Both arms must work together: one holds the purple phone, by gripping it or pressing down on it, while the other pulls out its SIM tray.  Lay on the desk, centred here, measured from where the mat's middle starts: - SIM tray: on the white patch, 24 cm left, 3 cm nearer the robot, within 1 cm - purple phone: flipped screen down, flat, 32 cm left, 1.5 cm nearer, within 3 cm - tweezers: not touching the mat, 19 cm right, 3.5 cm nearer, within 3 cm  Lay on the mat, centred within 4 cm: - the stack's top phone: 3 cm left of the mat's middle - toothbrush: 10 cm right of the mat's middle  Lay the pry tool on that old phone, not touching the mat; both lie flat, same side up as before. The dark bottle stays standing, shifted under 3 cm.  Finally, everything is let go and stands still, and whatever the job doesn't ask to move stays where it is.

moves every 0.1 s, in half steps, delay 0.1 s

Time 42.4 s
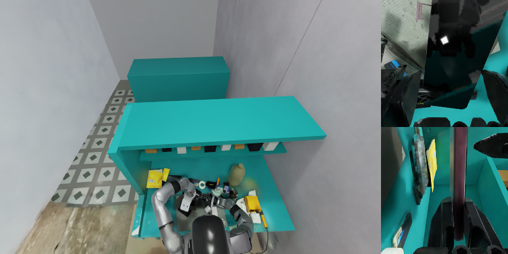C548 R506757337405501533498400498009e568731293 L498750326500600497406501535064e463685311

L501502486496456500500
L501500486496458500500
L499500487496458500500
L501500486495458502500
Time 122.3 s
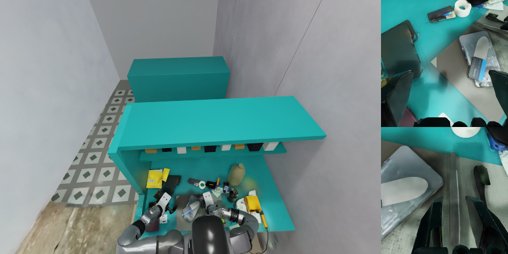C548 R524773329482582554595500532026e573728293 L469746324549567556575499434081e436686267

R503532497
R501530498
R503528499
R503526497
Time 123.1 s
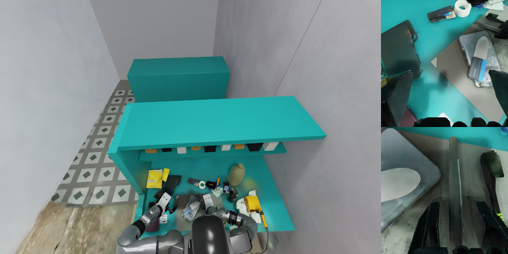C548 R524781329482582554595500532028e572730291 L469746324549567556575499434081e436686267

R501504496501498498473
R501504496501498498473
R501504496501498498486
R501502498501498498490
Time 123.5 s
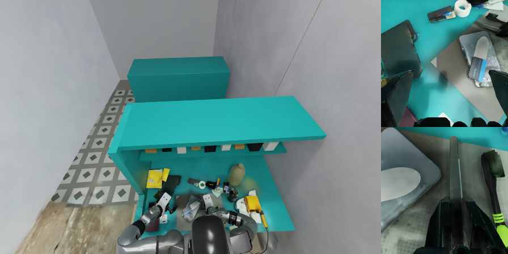C548 R524781329482582554595500532012e572730291 L469746324549567556575499434081e436686267

R501502496500500500490
R501502496500500500490
hold
hold
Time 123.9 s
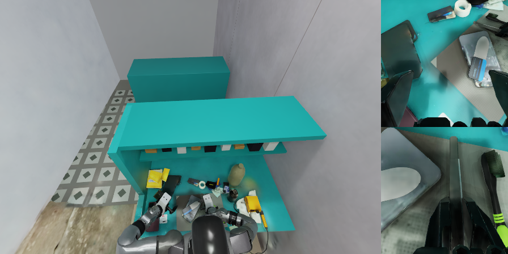C548 R524781329482582554595500532012e572730291 L469746324549567556575499434081e436686267

R501488498
R501472498
R499458497
R490448498
R488462497
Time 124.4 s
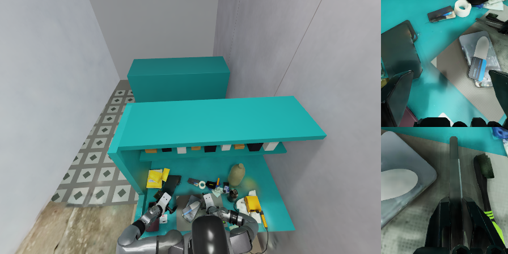C548 R525777329484582555595497532012e573729291 L469746324549567556575499434081e436686267

R490478498
R492488499
R492488499
R492488499
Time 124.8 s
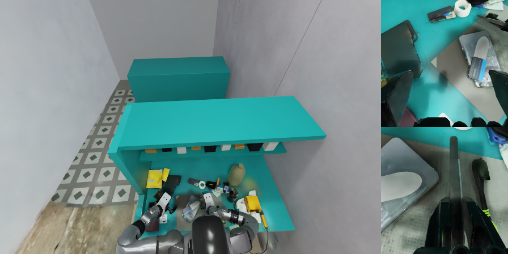C548 R525775329484582554595498532012e574729292 L469746324549567556575499434081e436686267

R492490499
R496492500
R497496501
hold
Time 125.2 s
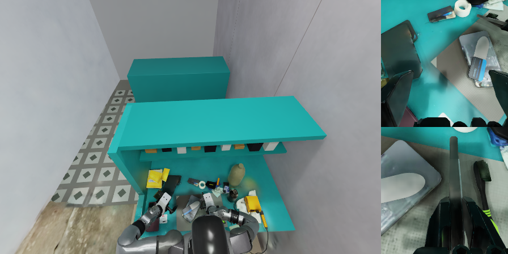C548 R524774329482582555595499532012e574728292 L469746324549567556575499434081e436686267

hold
hold
R525480491
R553460480
R572448470
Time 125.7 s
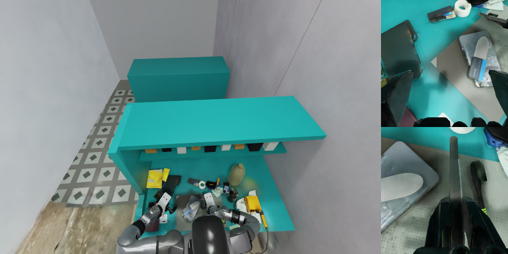C548 R528772328483582555595498532012e576726291 L469746324549567556575499434081e436686267

R564444467499500504490
R548466476
R528488483500502504490
R522508487
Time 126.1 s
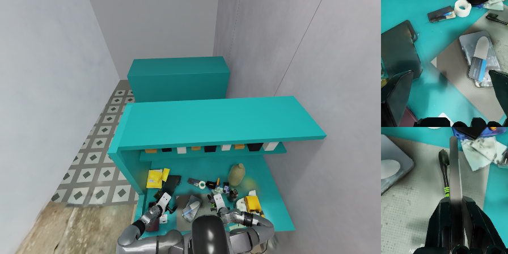C548 R539765323483582554595498531012e587717285 L469746324549567556575499434081e436686267

R529512492
R533512494502504501490
R533512494
R533514494
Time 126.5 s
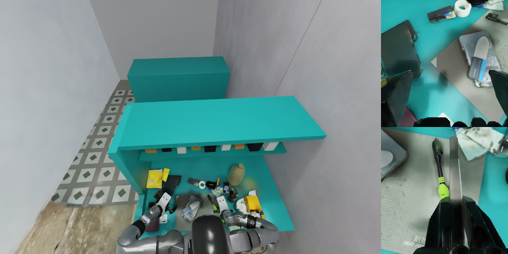C548 R543767321483583554595500530012e590714281 L469746324549567556575499434081e436686267

R535514494
R539516494501504496490
R543518495502506494490
R543520495500506494490
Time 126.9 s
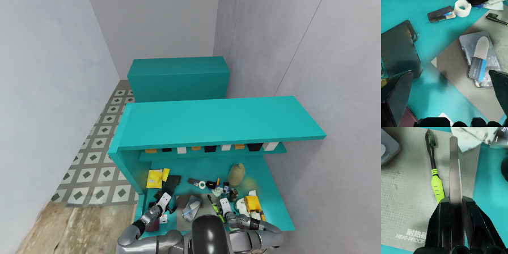C548 R547768319482582554595502530012e592711278 L469746324549567556575499434081e436686267

R545520496500506496490
R545520494500506496490
R548522493502506494490
R543520493502504494490
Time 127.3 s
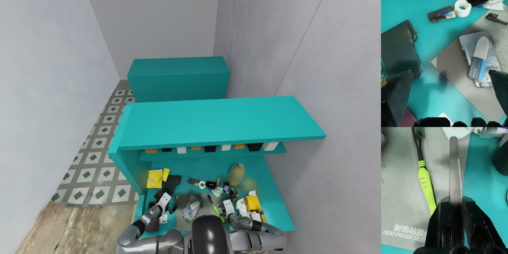C548 R552771317483582554596502527012e593709275 L469746324549567556575499434081e436686267

R541522495502504494490
R540528492500504494490
R540532490498504495490
R539532489498504495490
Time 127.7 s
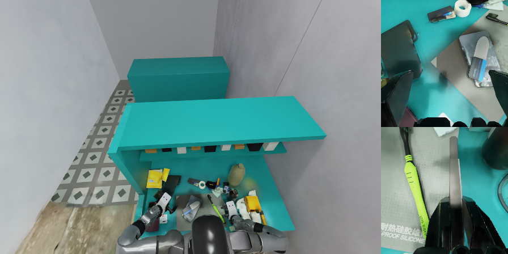C548 R557773317484582556597502526012e593708273 L469746324549567556575499434081e436686267

R534532490498504495490
R530532488498502493490
R525530491498502493490
R521528491498502493490
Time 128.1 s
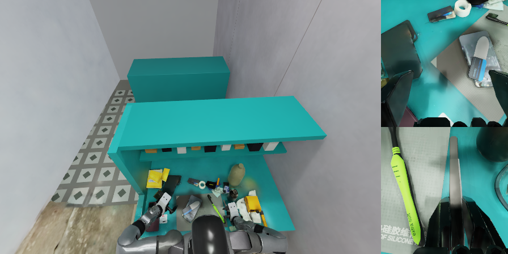C548 R559777316484581556597502525012e593709272 L469746324549567556575499434081e436686267

R519526490498502495490
R519524490496500494490
R519518490496500494490
R519514490497500492490
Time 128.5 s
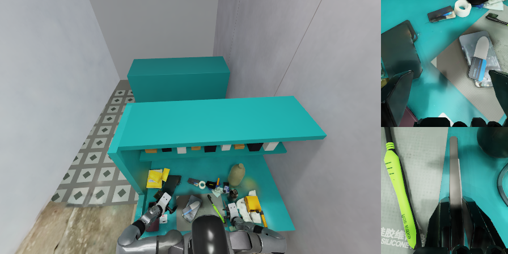C548 R560779316484581556597502524012e593711271 L469746324549567556575499434081e436686267

R516512491496500494514
R518512492496500494513
R516512491498502495511
R514510493
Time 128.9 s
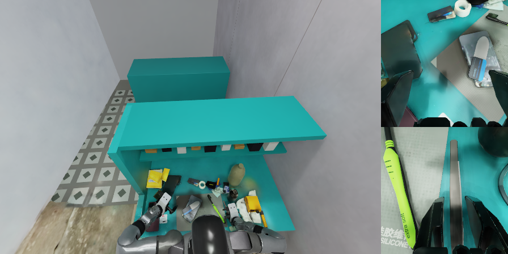C548 R560780316484582555597502525023e593711271 L469746324549567556575499434081e436686267

R510504495
R505502498
hold
hold
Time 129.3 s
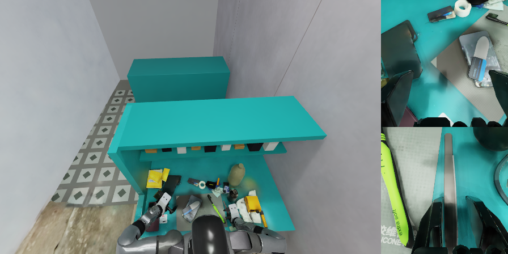C548 R561781315486582555597501524024e593711271 L469746324549567556575499434081e436686267

hold
R500476500
R500454500
R492432499
R478424500500498506500
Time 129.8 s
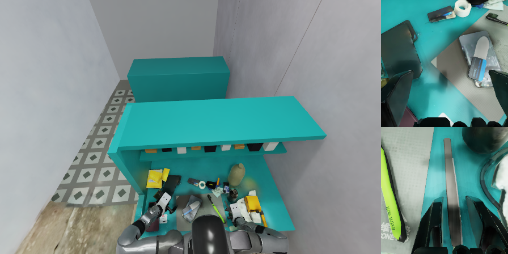C548 R564777315489582556597497524024e594706271 L469746324549567556575499434081e436686267

R478416500500500506500
R479412498499500508500
R479440498499500508500
R477470499498500510500
